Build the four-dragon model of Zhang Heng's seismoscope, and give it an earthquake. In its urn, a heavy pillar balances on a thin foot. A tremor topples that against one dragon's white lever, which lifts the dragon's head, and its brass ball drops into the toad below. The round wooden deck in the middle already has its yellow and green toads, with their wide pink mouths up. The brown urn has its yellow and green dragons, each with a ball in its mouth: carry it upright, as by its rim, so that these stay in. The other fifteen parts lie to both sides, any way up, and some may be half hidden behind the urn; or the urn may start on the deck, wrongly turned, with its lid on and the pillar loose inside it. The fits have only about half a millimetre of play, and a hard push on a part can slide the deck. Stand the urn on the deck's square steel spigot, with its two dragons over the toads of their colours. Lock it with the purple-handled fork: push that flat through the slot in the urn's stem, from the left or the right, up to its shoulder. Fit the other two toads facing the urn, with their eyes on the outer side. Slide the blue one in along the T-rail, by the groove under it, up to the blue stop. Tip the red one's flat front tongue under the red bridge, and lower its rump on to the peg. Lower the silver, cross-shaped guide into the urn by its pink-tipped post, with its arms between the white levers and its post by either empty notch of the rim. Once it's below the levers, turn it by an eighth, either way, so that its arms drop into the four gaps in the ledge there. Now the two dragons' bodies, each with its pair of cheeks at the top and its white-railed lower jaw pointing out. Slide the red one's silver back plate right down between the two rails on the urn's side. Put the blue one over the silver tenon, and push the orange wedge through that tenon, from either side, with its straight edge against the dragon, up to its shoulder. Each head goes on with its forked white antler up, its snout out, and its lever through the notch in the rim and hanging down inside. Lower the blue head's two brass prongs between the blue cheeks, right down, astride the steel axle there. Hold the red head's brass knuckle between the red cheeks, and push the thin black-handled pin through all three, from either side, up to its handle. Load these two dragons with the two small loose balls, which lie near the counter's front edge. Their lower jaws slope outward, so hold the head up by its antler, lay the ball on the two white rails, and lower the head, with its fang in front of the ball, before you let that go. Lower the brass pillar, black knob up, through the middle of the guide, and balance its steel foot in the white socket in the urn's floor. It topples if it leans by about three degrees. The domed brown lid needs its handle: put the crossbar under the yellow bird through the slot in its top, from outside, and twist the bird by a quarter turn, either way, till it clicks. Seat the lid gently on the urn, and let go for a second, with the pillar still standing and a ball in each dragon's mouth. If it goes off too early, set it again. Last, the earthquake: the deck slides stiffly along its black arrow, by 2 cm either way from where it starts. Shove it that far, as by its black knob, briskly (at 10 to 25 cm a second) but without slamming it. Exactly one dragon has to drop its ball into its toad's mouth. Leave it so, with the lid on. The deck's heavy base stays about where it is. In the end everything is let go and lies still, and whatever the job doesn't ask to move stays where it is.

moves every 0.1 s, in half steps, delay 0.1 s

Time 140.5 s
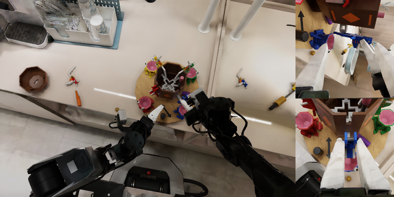C574 R530694304459563566584497554015 L508696291559534573521406527069

R507512503
R507506503
R507506503
R507504503
R507506503
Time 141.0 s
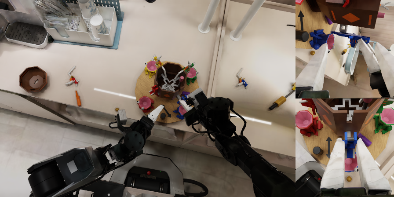C574 R530695303459563566584498555015 L508696291559534573521406527069

R504506501
R504504501
hold
hold
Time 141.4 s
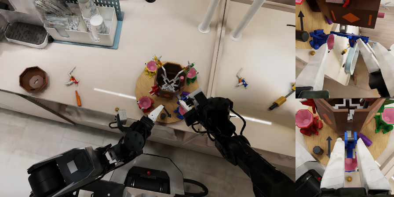C574 R530695303459564565584498555015 L508696291559534573521406527069

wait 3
R500500502
R496500503
R496500503
R496500501
R496498499
R496496501
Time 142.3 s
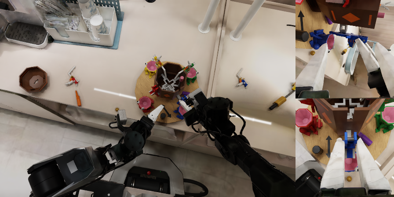C574 R530696303459564565584498555015 L508696291559534573521406527069

R496498501
R496498499
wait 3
R496500503
R495500507
R494498509
R492500510
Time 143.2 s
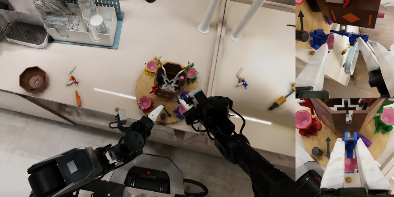C574 R530696304459564565584498554015 L508696291559534573521406527069

R493498507
R494500503
R496500501
R496500503
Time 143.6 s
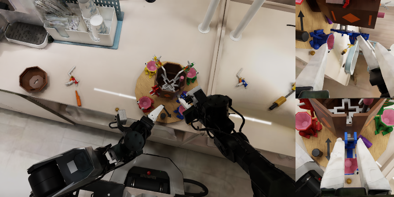C574 R530696305459564565584498554015 L508696291559534573521406527069

R496500501
R496500501
R496500501
R496500501
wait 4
R497500505
R494500509
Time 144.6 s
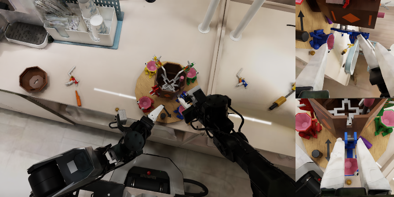C574 R529696306459564565584498554015 L508696291559534573521406527069

R494502511500498498490
R494502511
R492502512
R494500511
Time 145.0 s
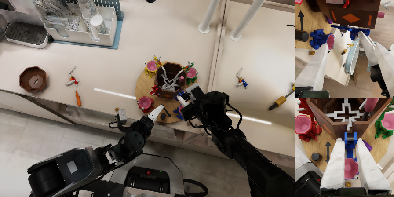C574 R528696308459564565584497555015 L508696291559534573521406527069

R497502505
hold
hold
hold
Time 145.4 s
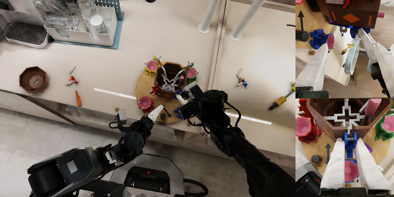C574 R527696309459564565583497555015 L508696291559534573521406527069

R500502500498500498514
R500500500498500498511
R500500500500500500509
hold
hold
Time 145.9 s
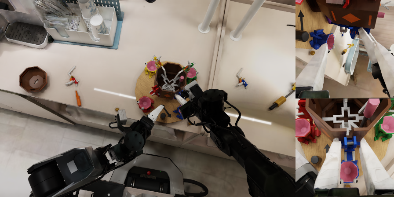C574 R527695309460564565584497555024 L508696291559534573521406527069

hold
R513484483 L460518503502500520466
R527466469 L418534509501502540466
R553460456500512502500 L375548515500500557479
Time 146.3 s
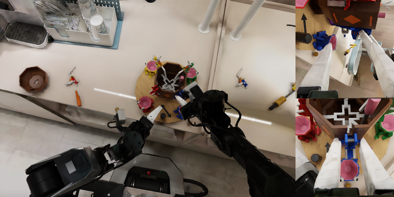C574 R528694306460566564583497556024 L502698291556540572533409525039

R575462454503524504500 L357552516503498562500
R605474442500536502516 L348554516502496565500
R626478434500542500516 L346556514500496567500
R633476427500546500509 L346556514498496567500
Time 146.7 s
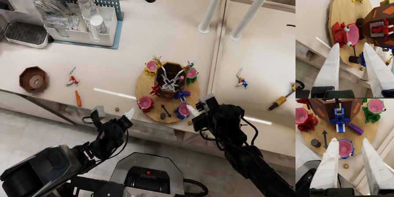C574 R543688294471565571592498540039 L474708294534559574571433522036

R633476425502546502500 L346556514498496567500
R630478423502546502500 L346554512496496568500
R630480423502546502500 L346552512494496568500
R625480426502546502500 L364546511493494560500
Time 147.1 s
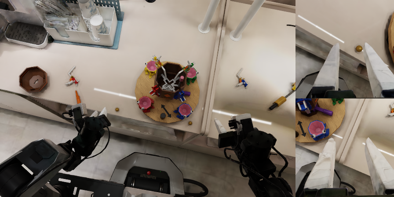C574 R566683280492563577599498512039 L445717297503567574594473521036

R621482427504546501500 L377542508494494554500
R595486440504536501500 L419538515496496533500
R575490454502528502500 L453538519495496515500
R544496476500518500500 L480526512497498505500
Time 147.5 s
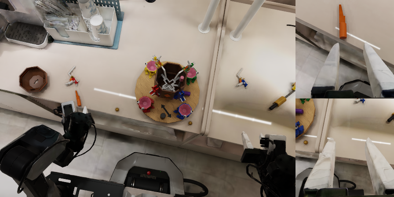C574 R583680269509561579599499490039 L428723300484568572597499523036

R524500489500510500500 L491512504
R511500496 L498504500
R511500496 L498502498
R512500498 L498502498
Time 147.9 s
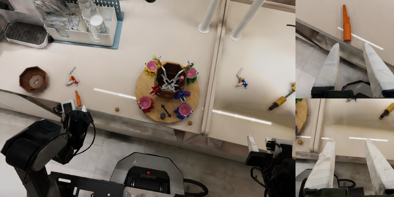C574 R585680268510562578599499488039 L428724301483567572597499524036

R512500498 L498502498
R508500499 L498502498
R504500499
hold
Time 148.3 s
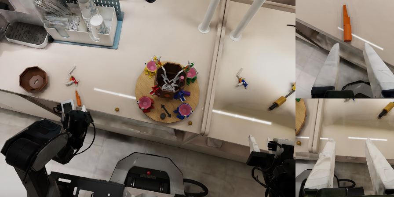C574 R586680268512562578599499486039 L428724301483567572597499524036

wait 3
L495516515496498499500
L489532530491498498500
L490534534
L491526528
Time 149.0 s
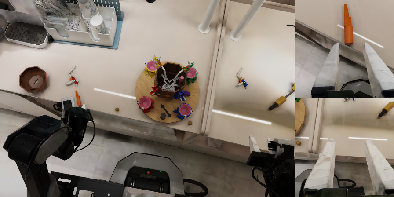C574 R586680268512562578599499486039 L426729305483571569597499525036

L494520523
L494518525
L497510517
L499504508
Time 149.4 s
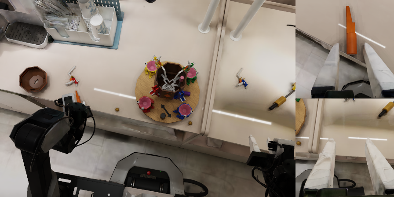C574 R586680268512562578599499486039 L425733308483571568597499525036

L501500504
L501500504
L501500504
L501500504
L503500504
L503500504
L501500504
L501500504
L501500504
L501500504
L501500504
L501500506502500498500
L503500508501500496500
L501500508
L501500508
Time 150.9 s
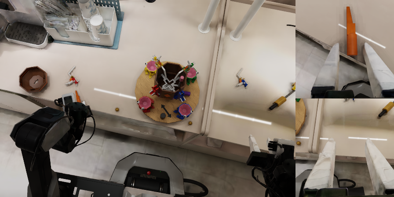C574 R586680268512562578599499486039 L425733308483571568597499525036

L501500508
L501500508
L501500508
L501500508
L501500508
L501500508
L501500508
L503500508
L503500508
L501500508
L501500508
L501500508502500498464
L501500508502500498464
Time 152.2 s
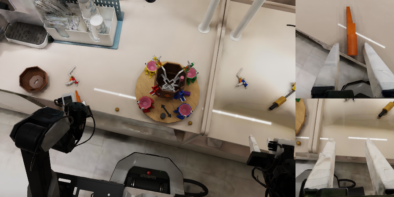C574 R586680268512562578599499486039 L425733308483571568597498525023

L505500505502500498478
L502500500500500500487
L502500500500500500487
L502500500500500500487
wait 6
R469512520494502523531 L500484498
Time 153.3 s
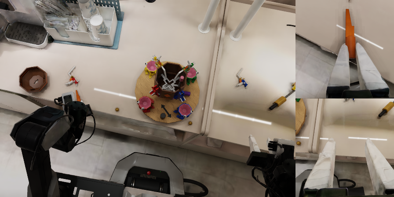C574 R586680268512562578599499486039 L425733309485571569597497525013

R438524540489504549531 L500468498
R410536561484504566519 L514462497500506500490
R391540571481504575500 L531458502504514499490
R385540574479504575500 L584464495502538498490
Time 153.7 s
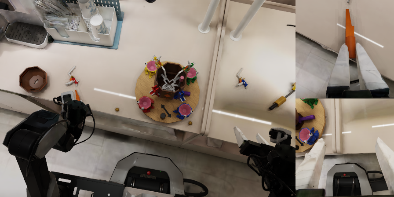C574 R573686277489569572588540475069 L428728308487572569598498521013

R385538574479504575500 L628466487501558496490
R389536571481504573500 L650458477505566495490
R393536568478506571500 L649450471507566495490
R410530553482502556500 L646434463508566497490
